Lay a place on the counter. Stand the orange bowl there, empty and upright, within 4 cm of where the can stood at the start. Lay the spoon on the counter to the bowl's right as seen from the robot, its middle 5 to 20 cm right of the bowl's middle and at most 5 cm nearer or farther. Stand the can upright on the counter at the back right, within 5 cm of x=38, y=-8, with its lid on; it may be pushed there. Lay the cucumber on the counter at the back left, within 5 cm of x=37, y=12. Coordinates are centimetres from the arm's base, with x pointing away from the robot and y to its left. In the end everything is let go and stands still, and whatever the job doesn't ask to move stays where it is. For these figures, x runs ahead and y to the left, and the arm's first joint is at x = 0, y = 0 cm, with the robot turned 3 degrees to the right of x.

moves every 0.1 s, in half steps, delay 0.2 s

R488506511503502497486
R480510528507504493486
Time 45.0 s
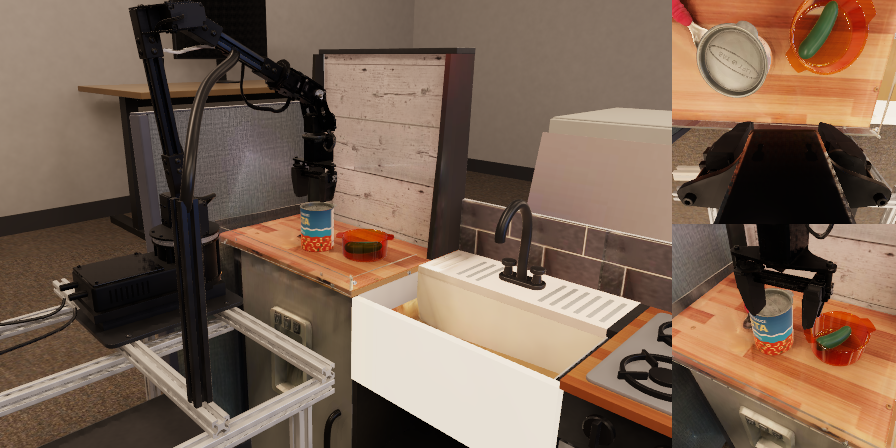C517 R490558482500600499429501570056

R474514531509504492492
R473512529509502492500
R481504518507500493500
R484504518506500494500
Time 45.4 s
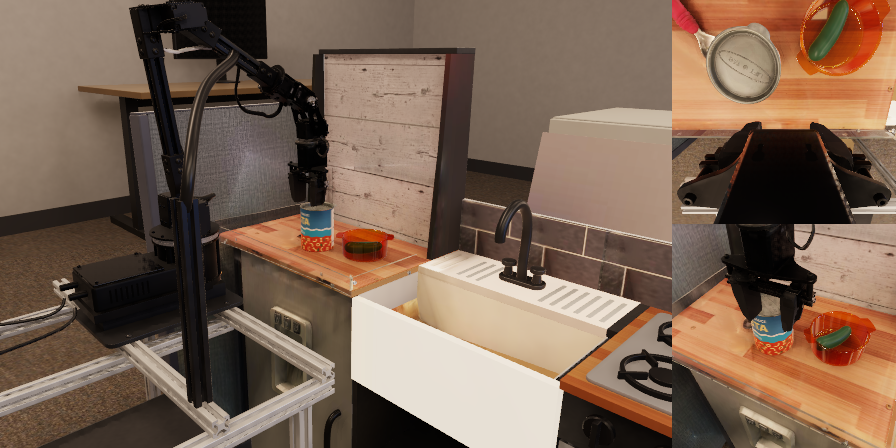C517 R487561485503600502433501574042

R487504518509504492500
R487502515506502492500
R490500513504500493500
R493502513506500492500
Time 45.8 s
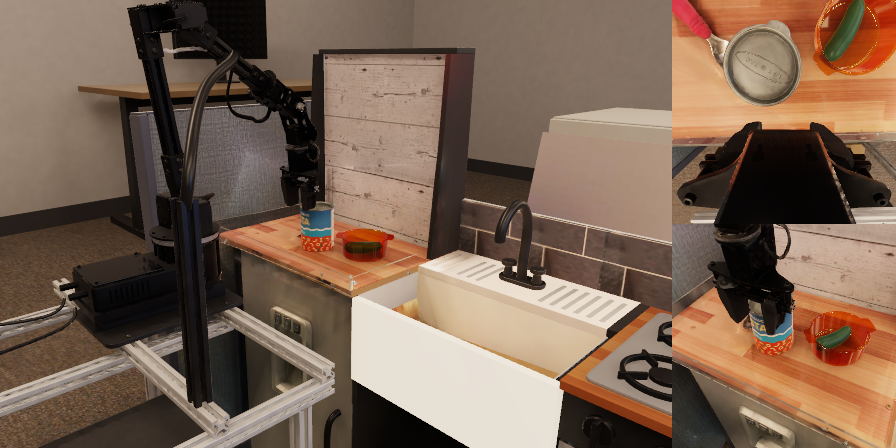C517 R484563488506600505436500577042

R493502513506500492500
R493502513506500489500
R491500514507502487500
R493498510506500492500
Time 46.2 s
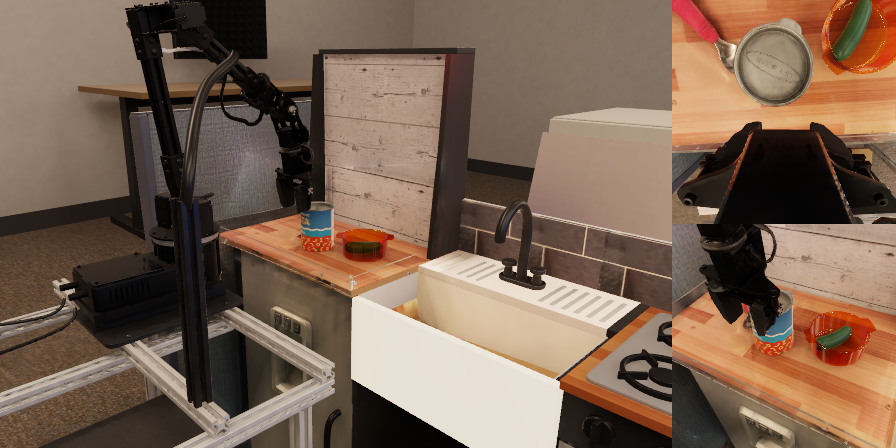C517 R482564490510599509438500579042

R498496507503496494500
R501496504
R503496503
R503496503
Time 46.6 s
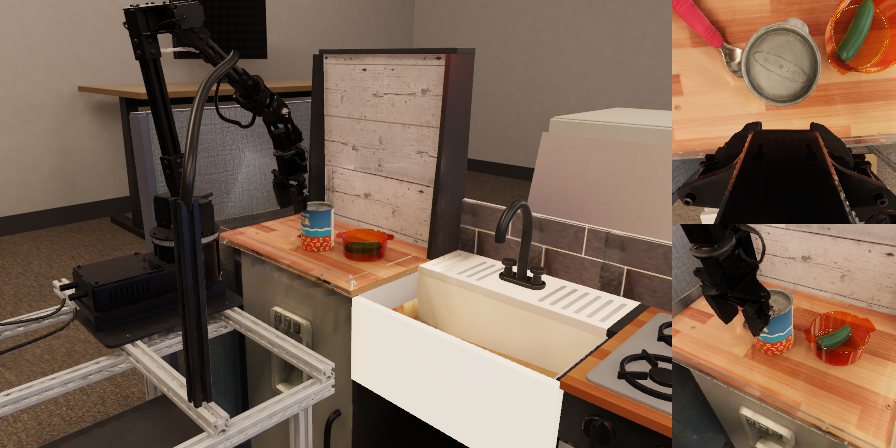C517 R481565491514598511439500579042

R503496503
R501496501
R501496501
hold
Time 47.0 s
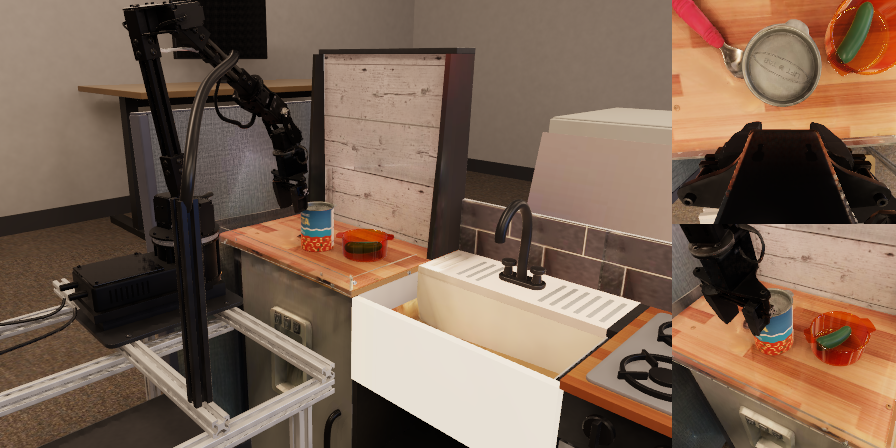C517 R481565491515598511439500579042

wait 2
R500526503
R501552501
R503570497
R506576494494500506500
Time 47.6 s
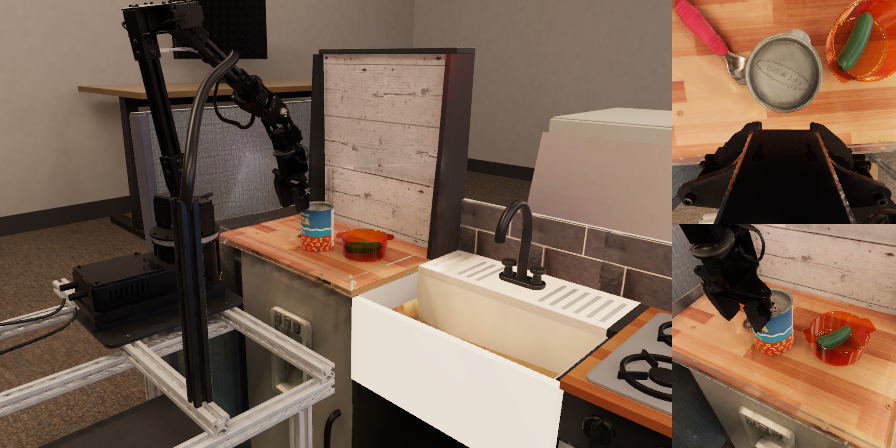C517 R482566493518597515438499579042

R523552506494506506500
R535526516496508504500
R541510525497514503500
R545506526499522501500
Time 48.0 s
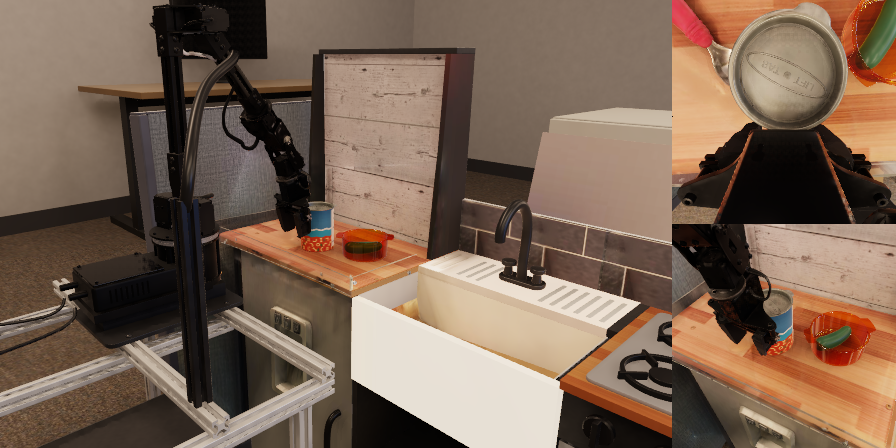C517 R483577494516598513438500578042

R542506523499520501500
R536506518497516503500
R522504509496510501500
R520504509496508501500
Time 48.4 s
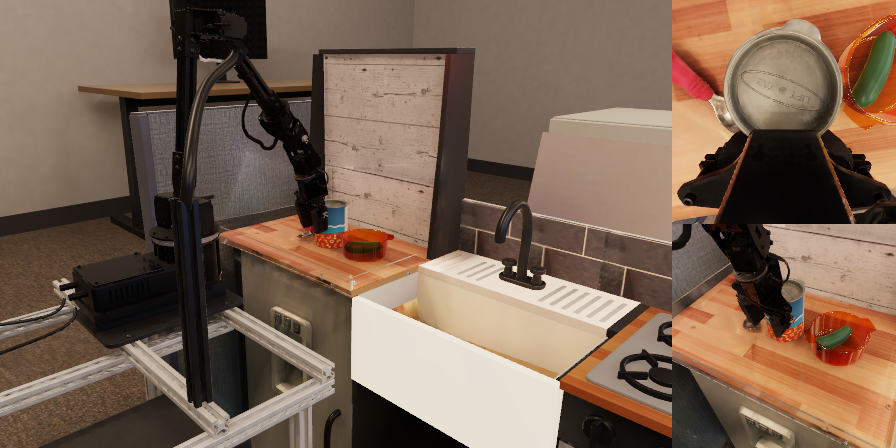C517 R491577500518598513447499585042

R520504512499506501500
R517506509
R515504505497504503500
R514504506
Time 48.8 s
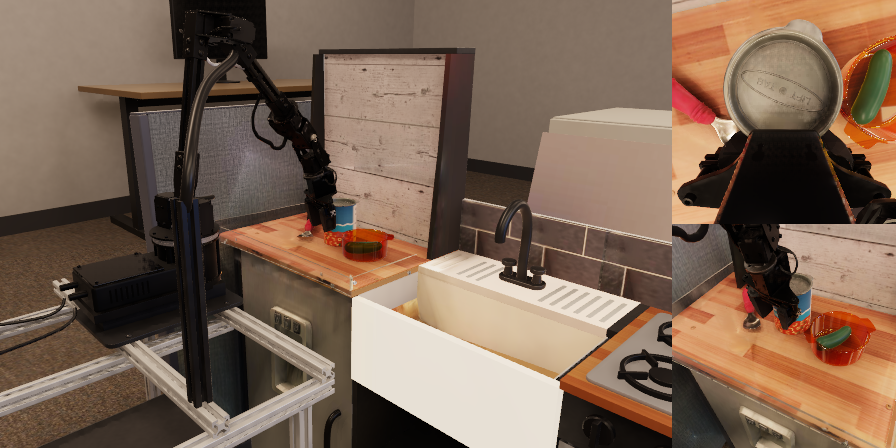C517 R495577503519598512450499587042

R515504507
R508504503
R508504503
R511502506
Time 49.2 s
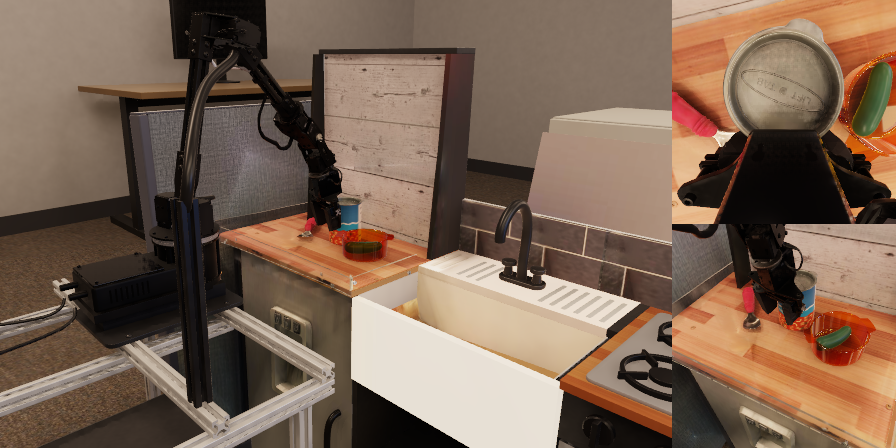C517 R497577505519598511451500587042

R513502504
R506504500
R503504497
hold
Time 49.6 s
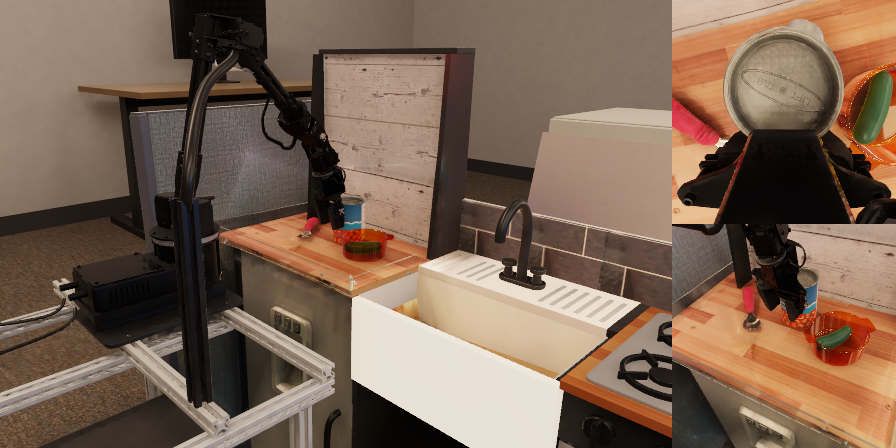C517 R498577506519598511452500588042

hold
hold
hold
hold
hold
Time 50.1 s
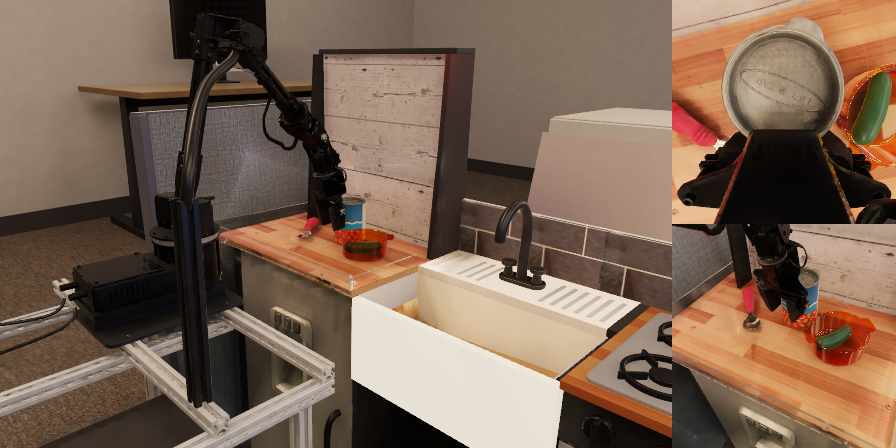C517 R499577506519598510452500588042

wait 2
R479484493
R461470485
R472468463500504503484
R494464445501508504484
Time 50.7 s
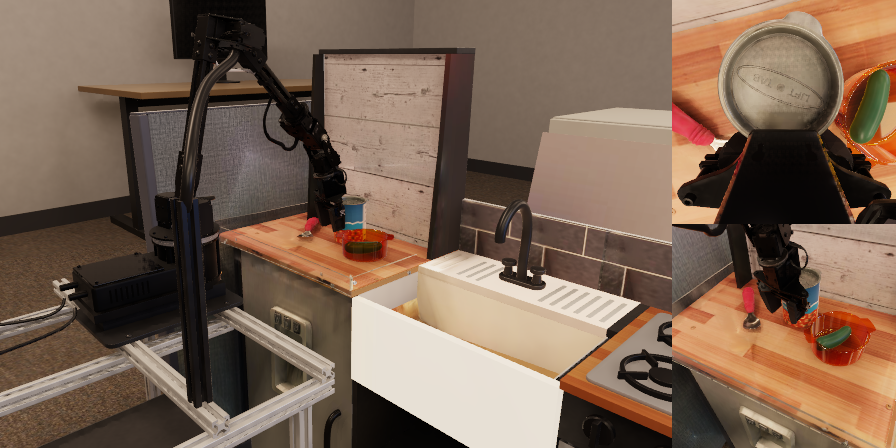C517 R498577504517598508452501588042

R504474446500508503492
R514484442501514504500
R515494432501516507500
R512498452501514504500
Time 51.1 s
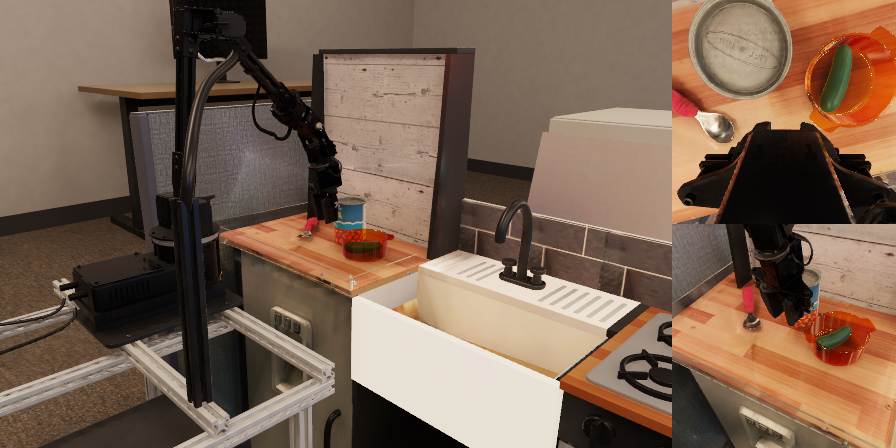C517 R497571496517598506453502588027

R522500462500514506500
R529502464500514508500
R537502464500518508500
R543500470501518507500
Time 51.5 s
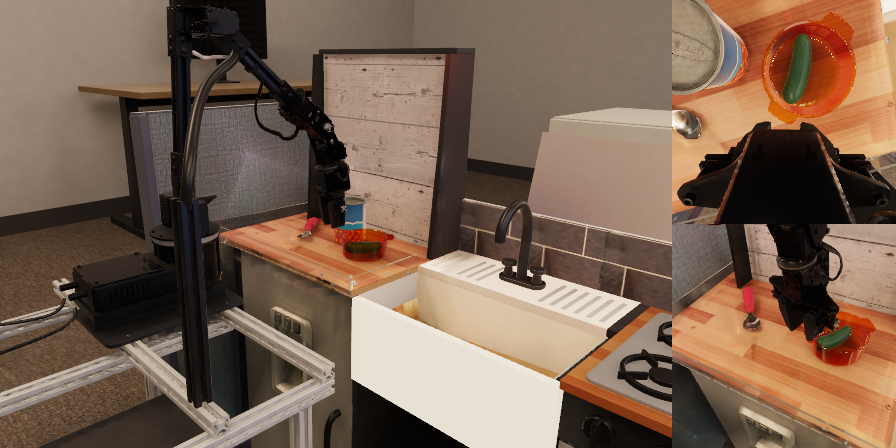C517 R500571486513599504458502591027

R539502480500516508500
R534502484500516508500
R520504492500512506500
R516504493500512506500
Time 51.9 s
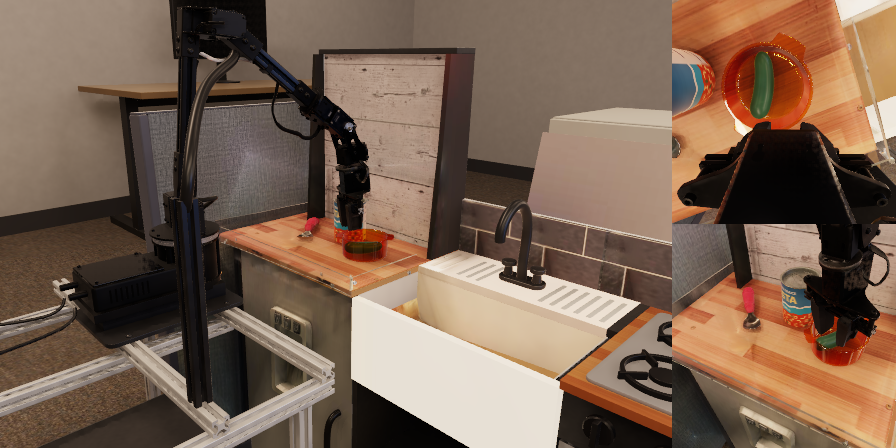C517 R507570481510599502466502594027

R514504495501510507500
R513504496501510504500
R510506496500510506500
R511506497500510506500
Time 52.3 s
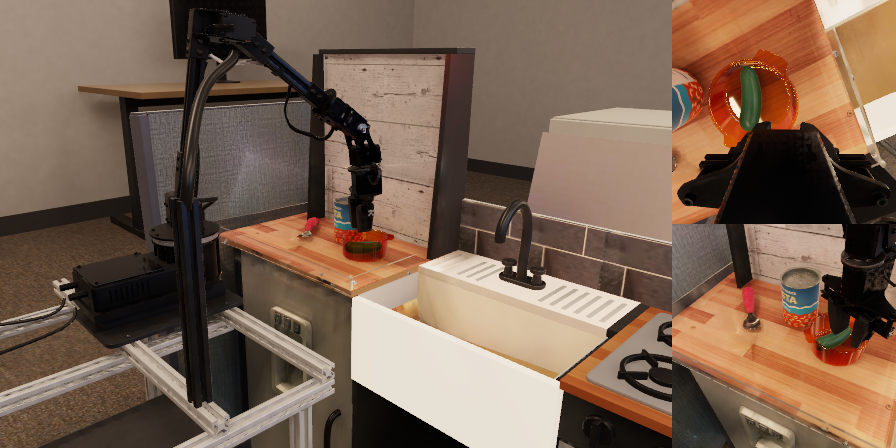C517 R511571479507600500472502596027

R511506497501512504500
R507510499501514507500
R504514499500516508500
R501510501500512506500
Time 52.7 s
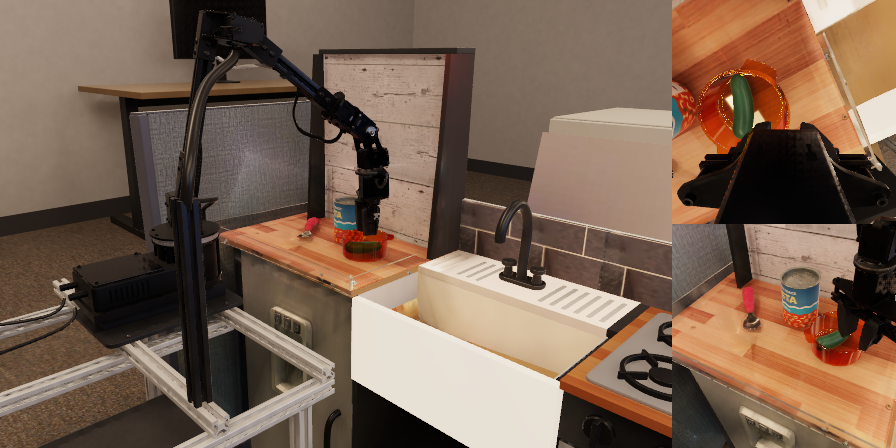C517 R514572478504600499476502597027

R500504503503506503500
R499500504
R499500504
R499500504
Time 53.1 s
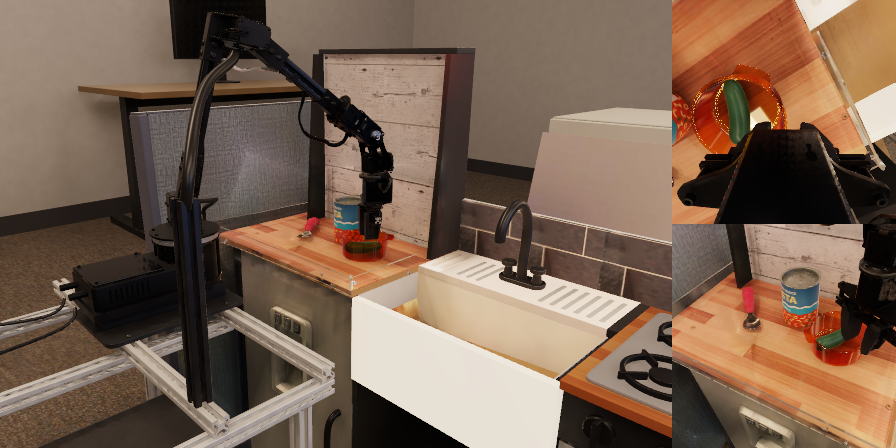C517 R514573478501600498480502598027

R499500504
hold
hold
hold
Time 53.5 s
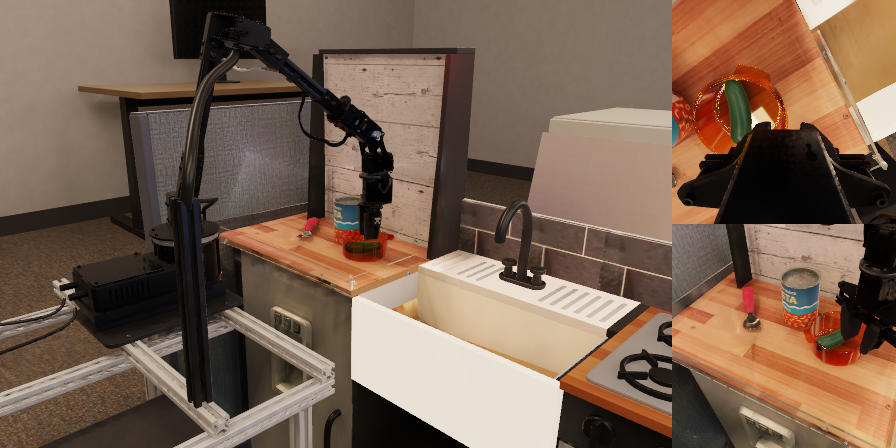C517 R514573478501600499481501598027

hold
R497516500
R499532499
R496538499
R493538498
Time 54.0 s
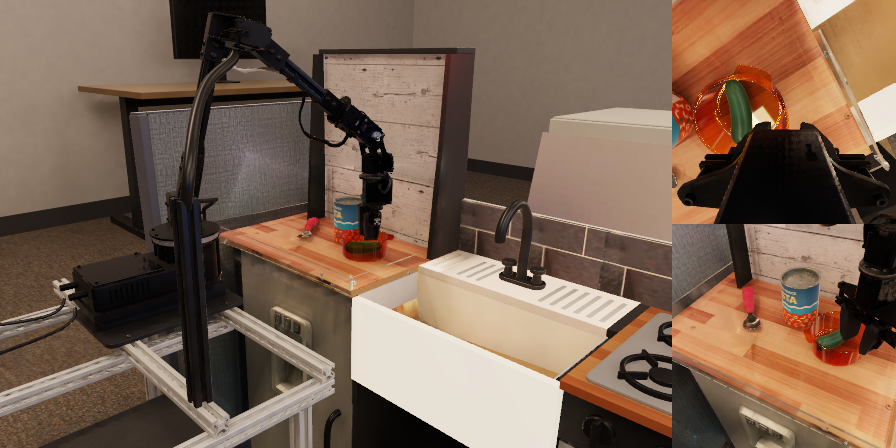C517 R514574478500600499481501598027

R494534500
R494532500
R494520500499502501473
R494510500499502501473
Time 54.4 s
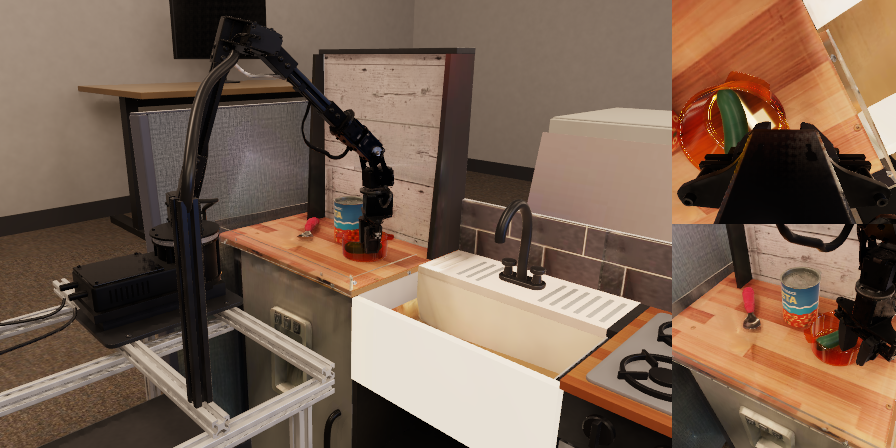C517 R515580478501600499481501598027

R496504501500500500486
R494504500
R496504499
R496504499
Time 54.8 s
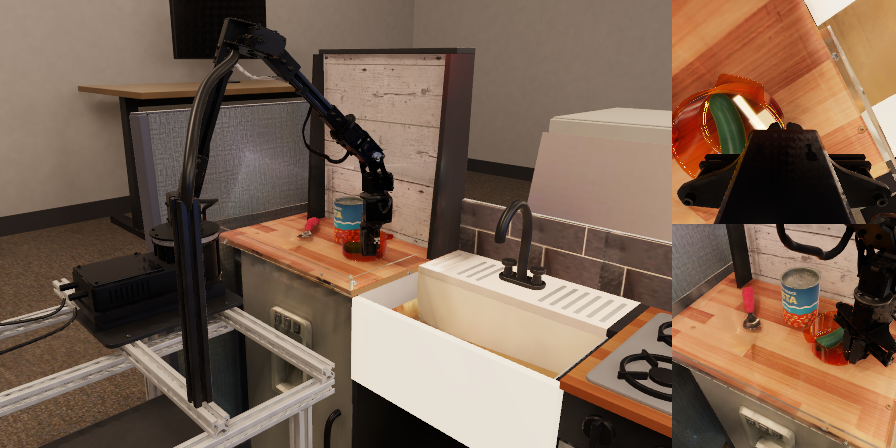C517 R515582478501600499483501599005

R499482501
R503462503
R504454504
R504454504
R508466506
R507480504
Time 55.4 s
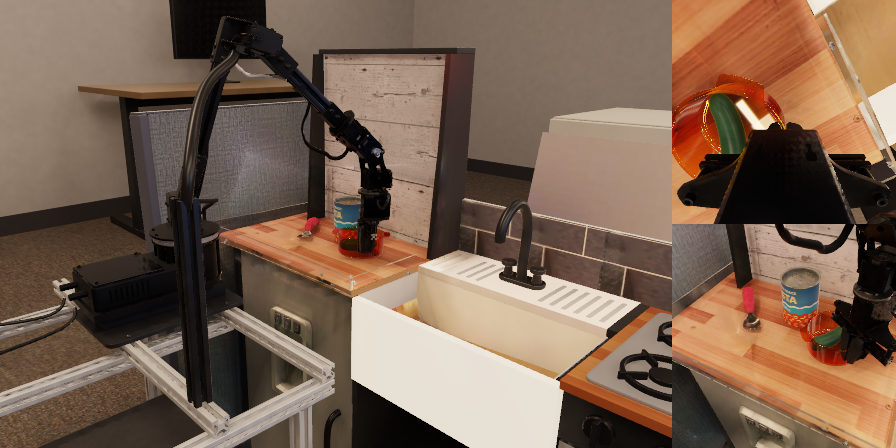C517 R513579477497600498483502599005

R504490501
R503492500
R504490501
R506490503
R504494501
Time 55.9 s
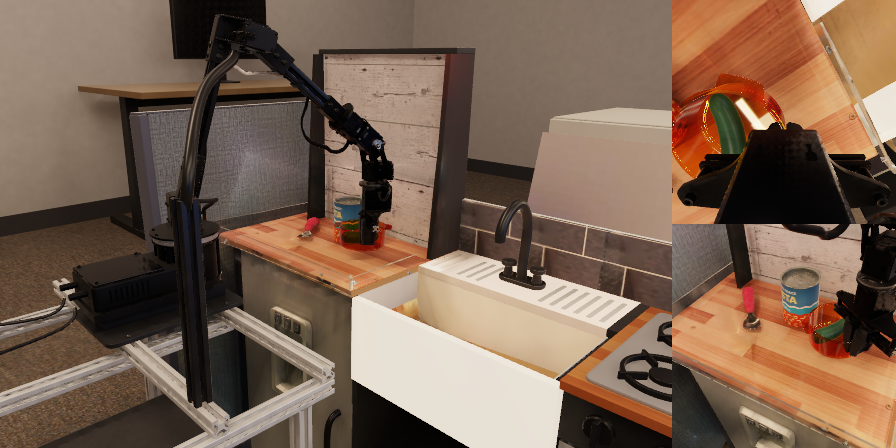C517 R514577478498600498483501599005

hold
hold
hold
R476502495500504500496
R452506491500508500496
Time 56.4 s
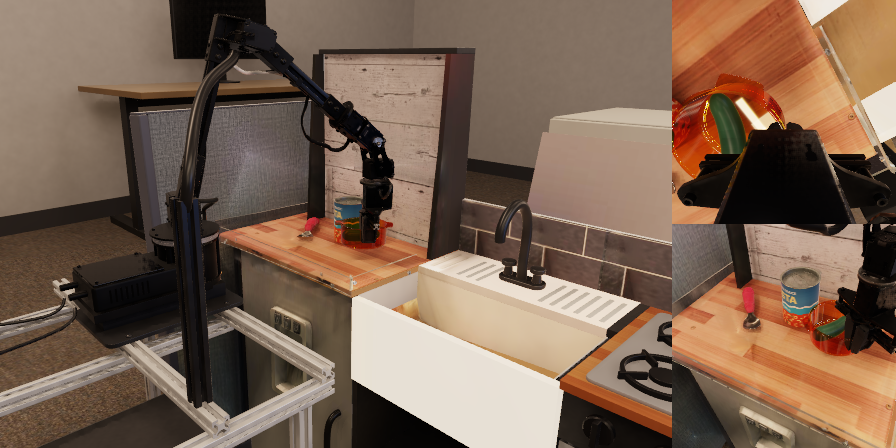C517 R514576478499600498483501599005

R432506490500512500496
R428506494499516499496
R453502501499508499496
R460502508500506500496
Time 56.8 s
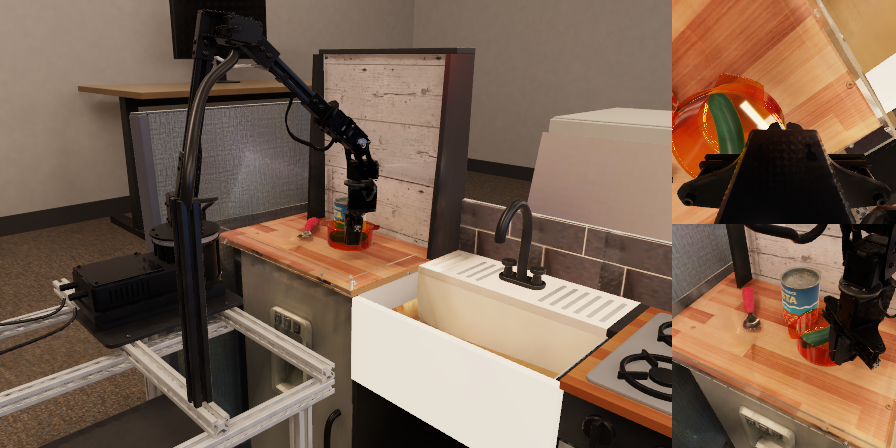C517 R507576476497600498492502600005

R452504510500512500496
R449506519499514499496
R458504529500514497496
R465510530501512499496
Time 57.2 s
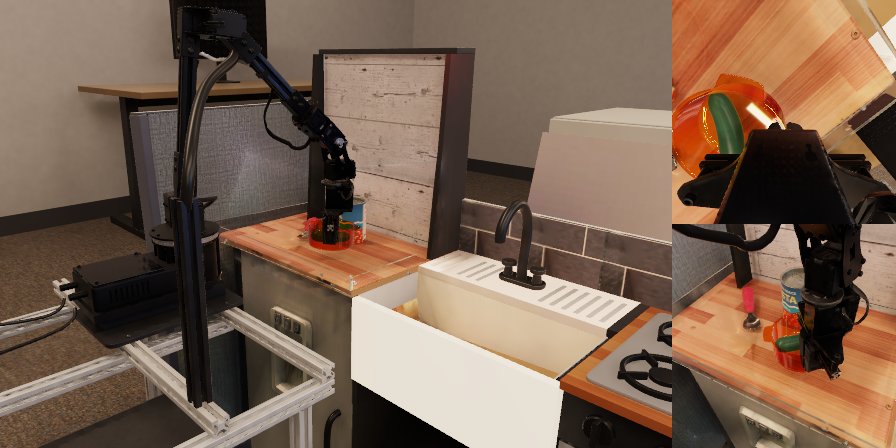C517 R496576477497600498505503600005

R468516525500510500496
R478514515
R481516512500506500496
R484518512500512500496
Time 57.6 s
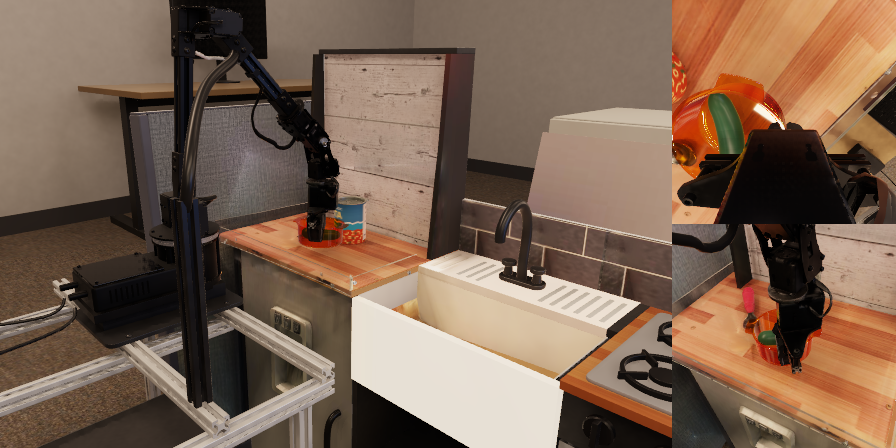C517 R491577482499600498516502599005

R486516508499508501496
R489516505499506501496
R489518503499510501496
R489520503499510501496
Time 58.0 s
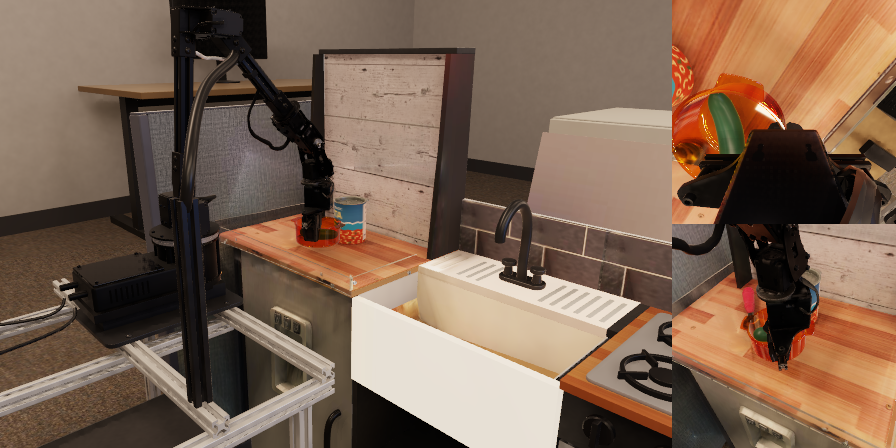C517 R489578485500600500524500597005

R492522500499512501496
R493522498499514501496
R493518498499508501496
R494510497499502501526
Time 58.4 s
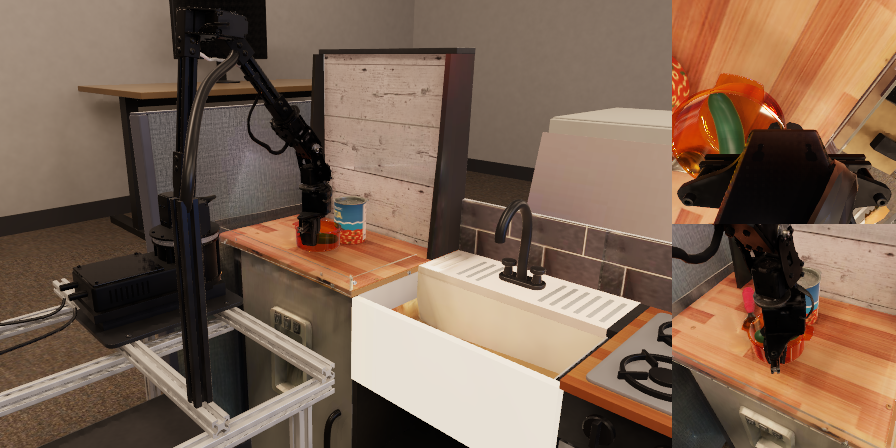C517 R488580485500600500533500594005

R494506497499500501526
R494506497499500501518
R494506497
R494506497
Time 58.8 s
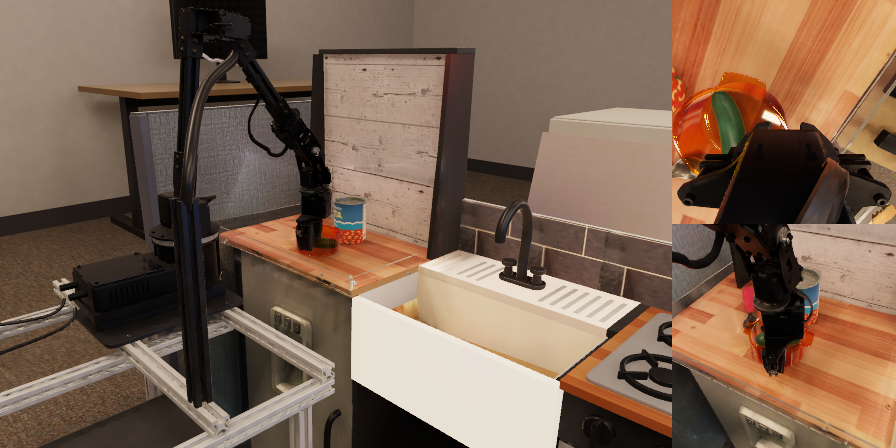C517 R488581485500600500536500593028

R496506499
R500504500
hold
hold
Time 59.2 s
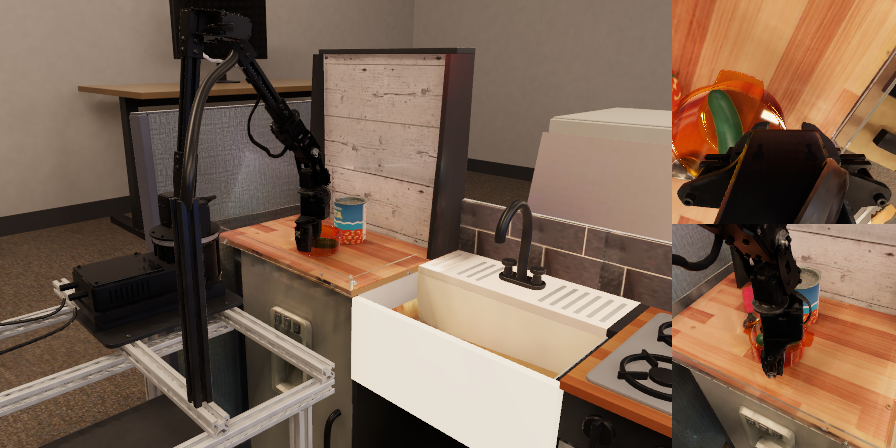C517 R488582485500600499536501593029

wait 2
R503472503
R506442506
R501426530499502496500
R499420554500504489500
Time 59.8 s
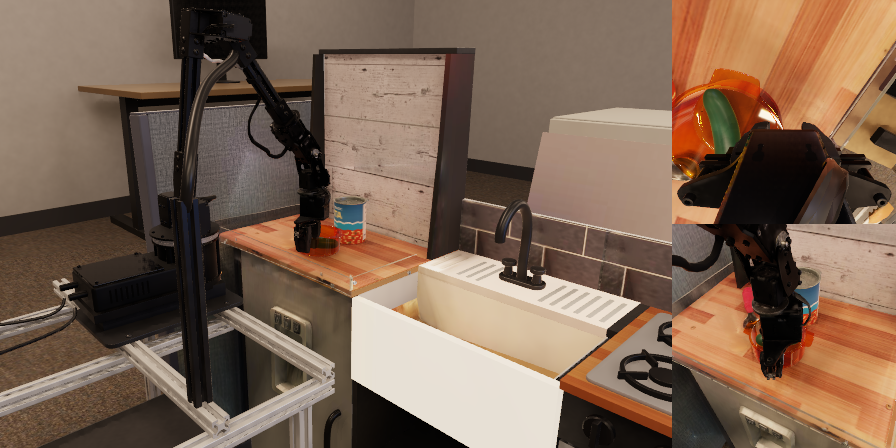C517 R487581484497600497536504593029

R487450568499500490513
R487474573499496490513
R497486569496496490507
R510486562493498490500
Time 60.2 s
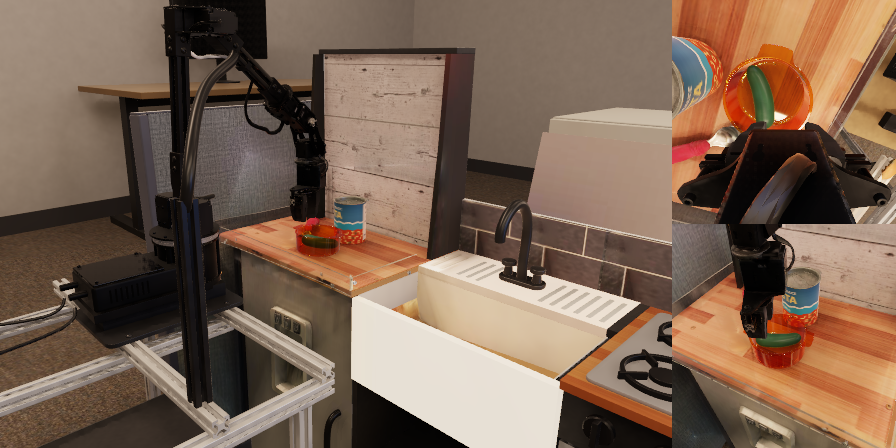C517 R486569495501600499543501590038

R520490550493498493500
R522490543495500491500
R525490534493502490500
R523490530493502490500
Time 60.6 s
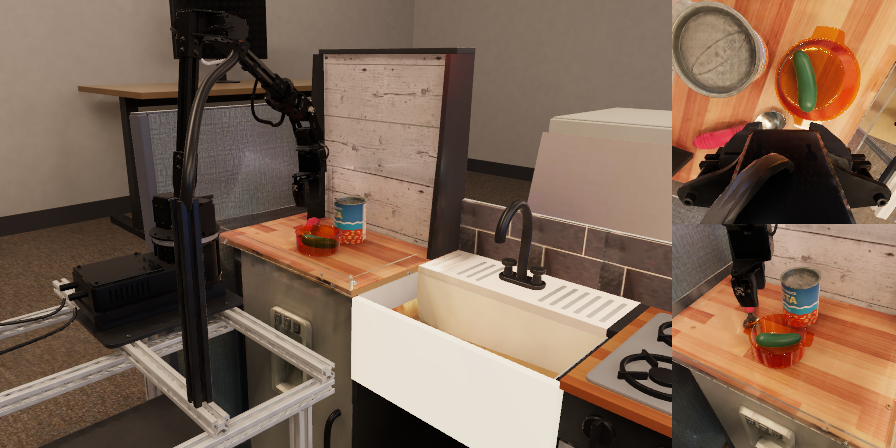C517 R488566507506600497544500590041

R515494516496500493500
R515496513496500493500
R518492513496502493500
R515494513494500494500
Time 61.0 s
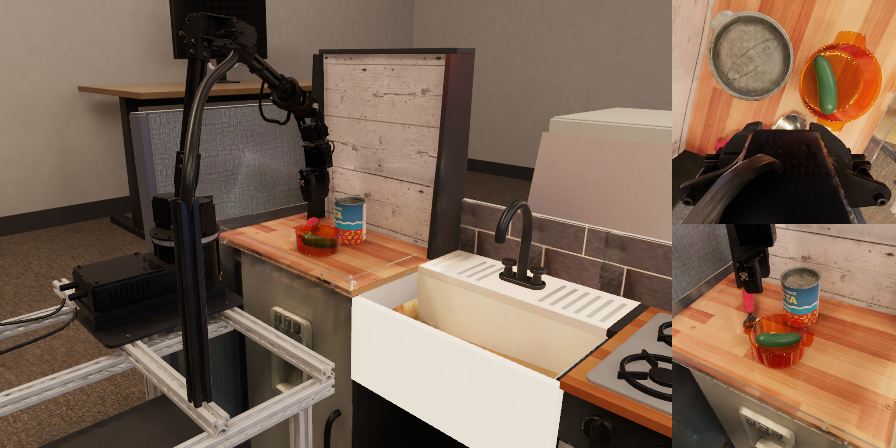C517 R491565512510599495547500588041

R514494509494500494500
R514494509496502493500
R514492509496502493500
R514492509495502491500
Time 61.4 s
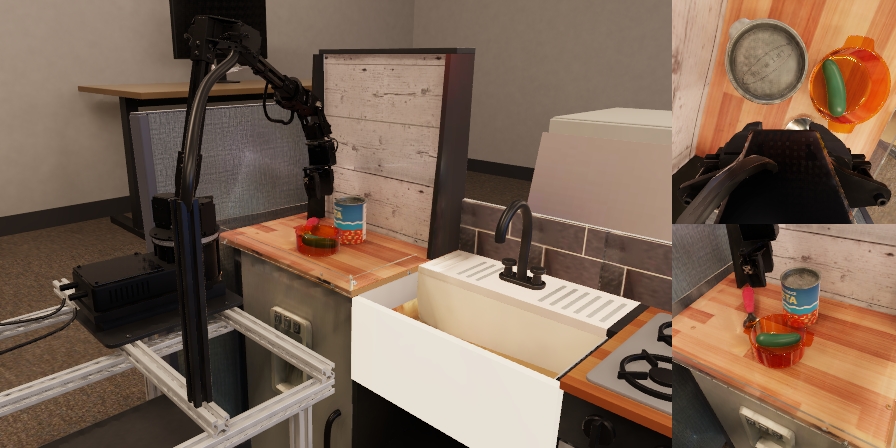C517 R493565514512599493549500587041

R515492510495502491500
R511494506496500493500
R507496502496498496500
R504496499
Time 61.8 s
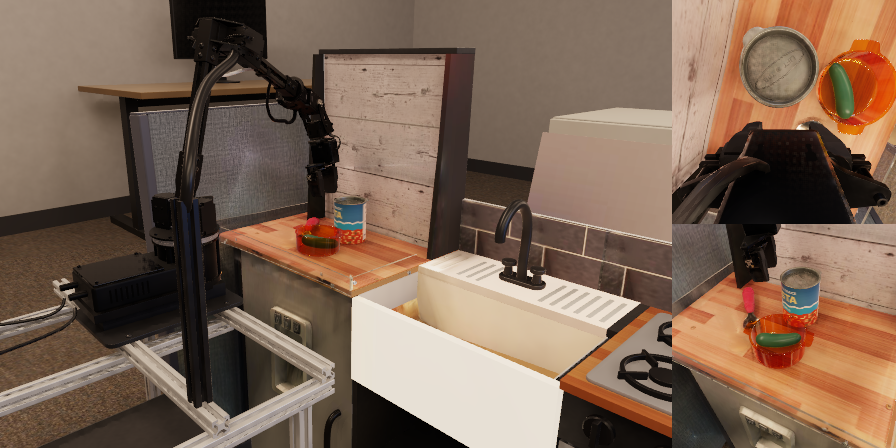C517 R495564516515598491551500586041

R506494500
R504494499
R504496499
R504496499
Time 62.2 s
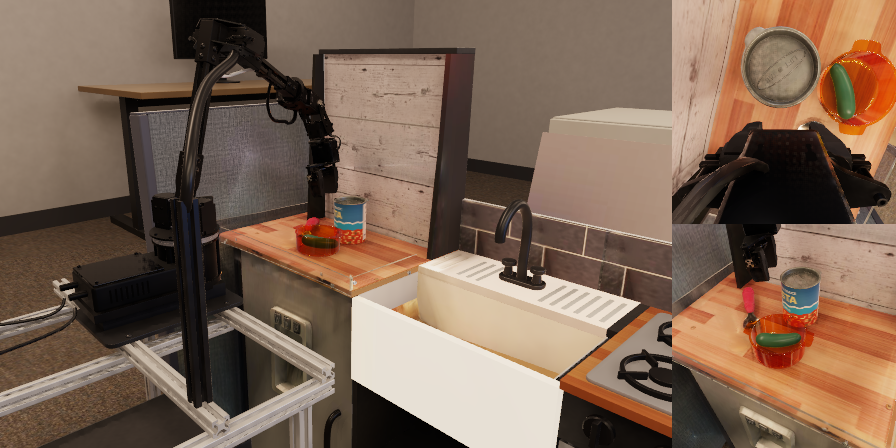C517 R495564516516598490551500586041

hold
hold
hold
hold
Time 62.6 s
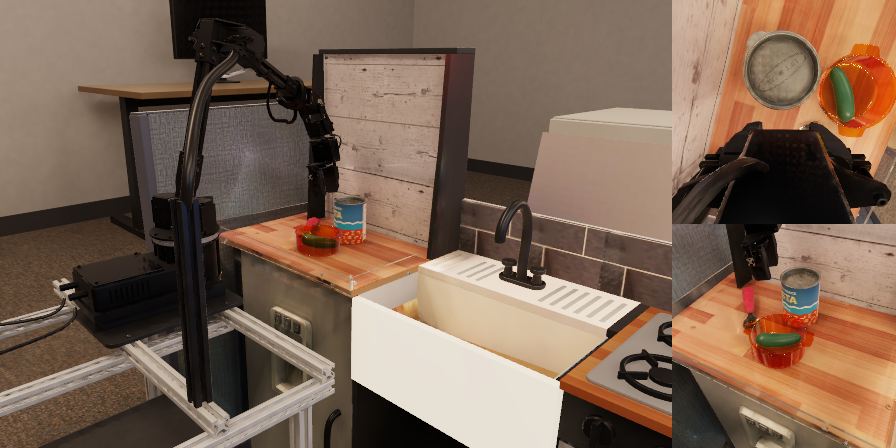C517 R495564516517598490551500586041

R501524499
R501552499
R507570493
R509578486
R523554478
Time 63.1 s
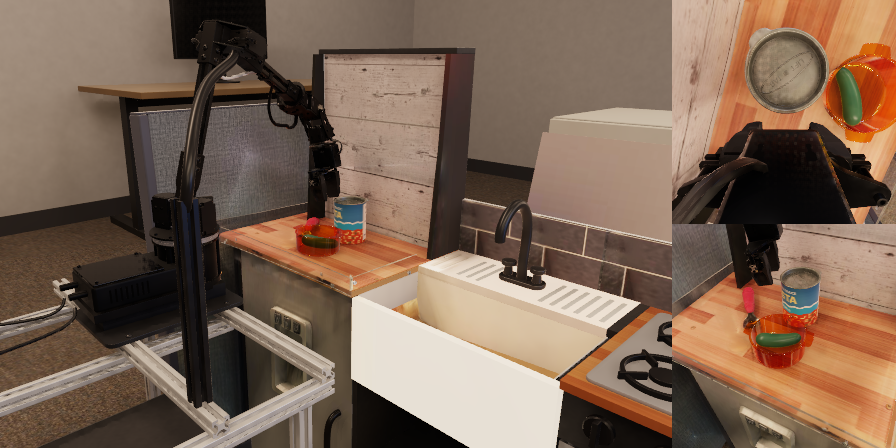C517 R496567517518598490550499586041

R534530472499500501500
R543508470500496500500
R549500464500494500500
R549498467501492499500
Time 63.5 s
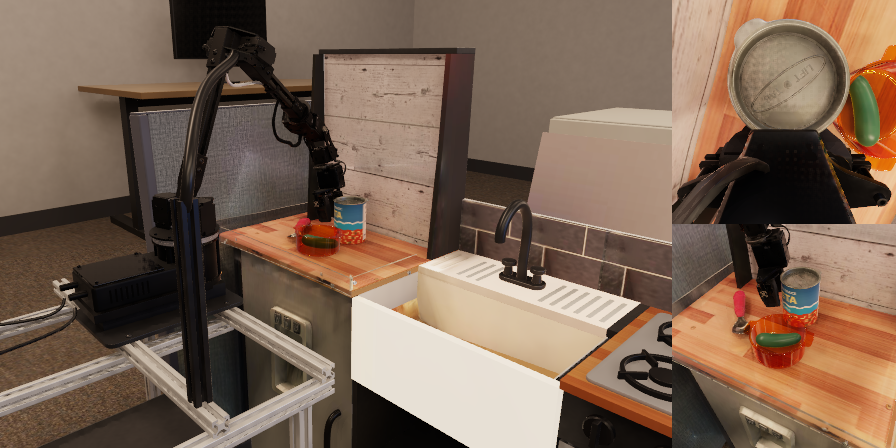C517 R499577515518598490548500588041

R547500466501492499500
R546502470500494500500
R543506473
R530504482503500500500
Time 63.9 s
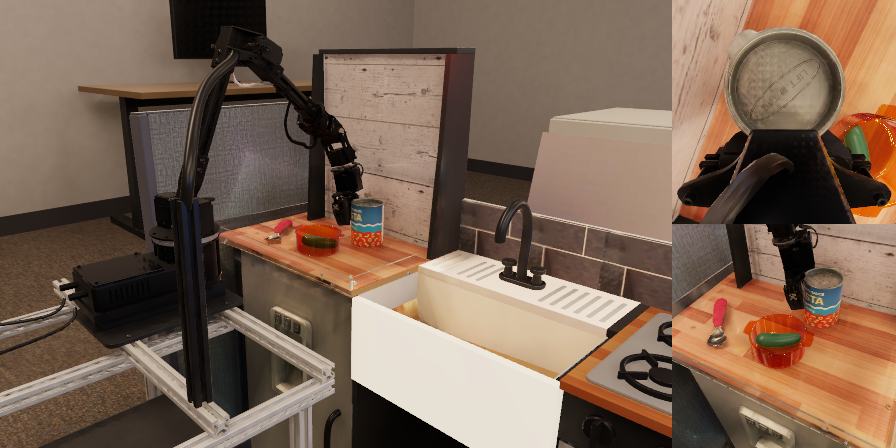C517 R507577509518598491541501591041

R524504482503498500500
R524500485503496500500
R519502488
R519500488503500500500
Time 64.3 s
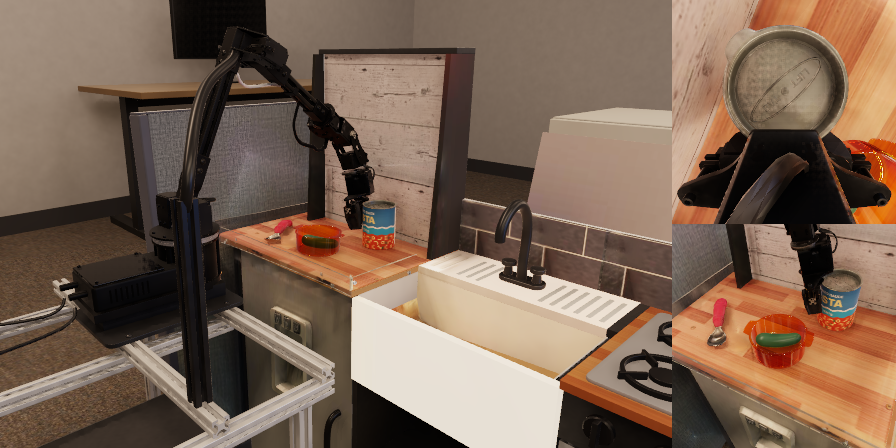C517 R512577506518598490538502593041

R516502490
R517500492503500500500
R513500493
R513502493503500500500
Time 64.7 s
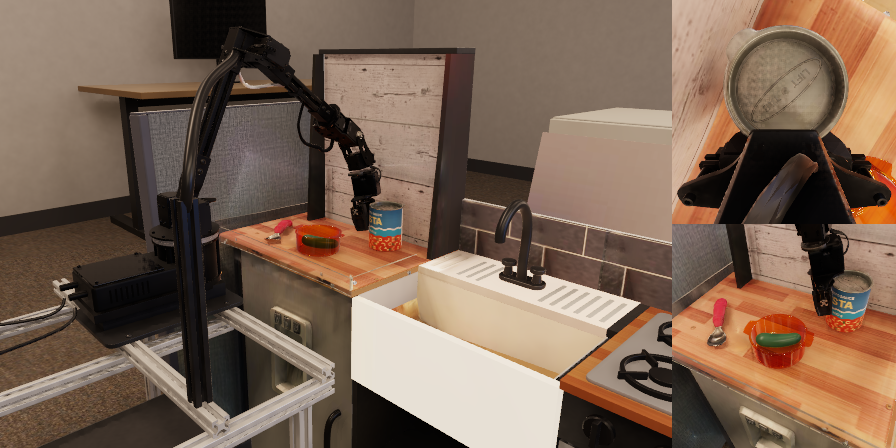C517 R515577503518598490536503593041

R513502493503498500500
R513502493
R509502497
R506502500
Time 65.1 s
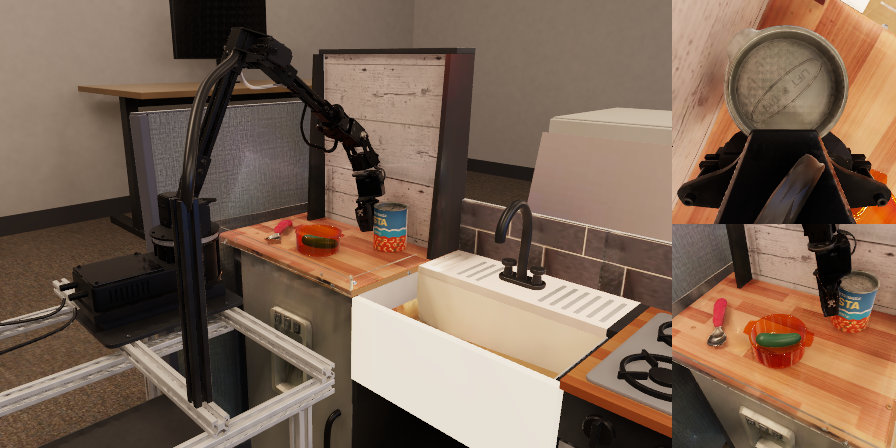C517 R517577502518598490534503594041

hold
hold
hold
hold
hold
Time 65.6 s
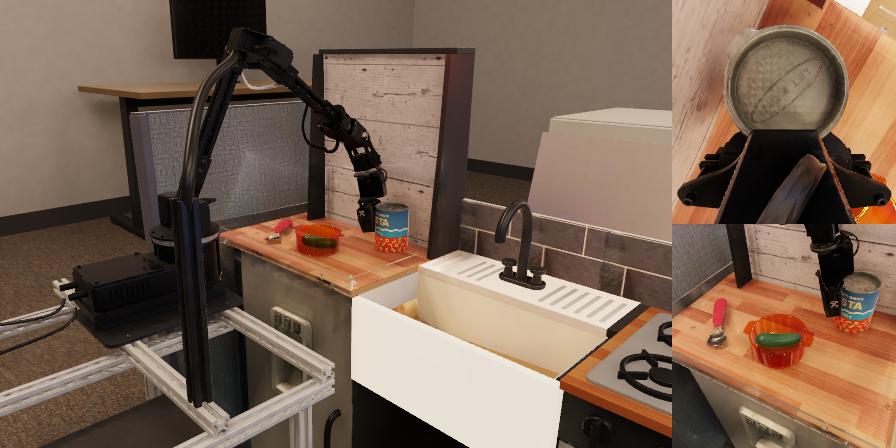C517 R518577502519598490534503594041

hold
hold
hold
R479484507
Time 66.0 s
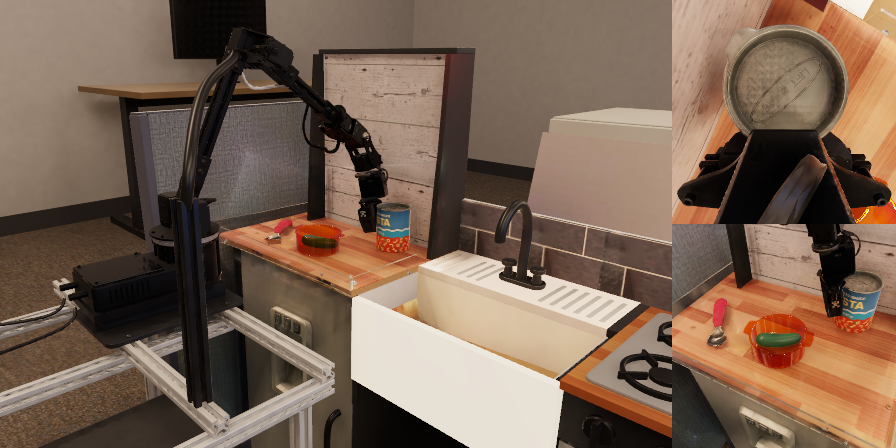C517 R518578502519598491534502594041

R456468512
R442460506503498503500
R439458495503500506500
R437470489503502509500
R441484488504504510500
R444494485505506511500
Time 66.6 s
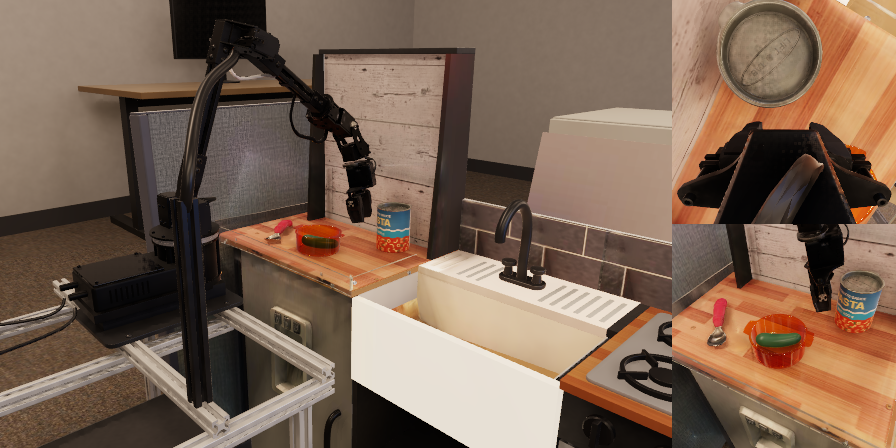C517 R511572501518598492534501594041

R447496485504504510500
R452498488504504510500
R456498492504504510500
R462500492504506510500
